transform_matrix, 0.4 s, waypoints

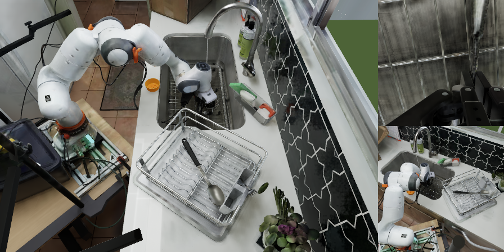R 568 -297 27, 0 1 -100, 82 58 0, 10. Camera -94 -852 1127, 41 40 -82, 70 -72 0
matrix: -0.577 0.817 -0.001 0.568 0.817 0.577 0.007 -0.297 0.007 0.003 -1.000 0.027; gripper: 0.010

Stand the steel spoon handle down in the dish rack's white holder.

matrix: -0.584 0.812 -0.003 0.565 0.812 0.584 0.008 -0.294 0.008 0.002 -1.000 0.060; gripper: 0.000
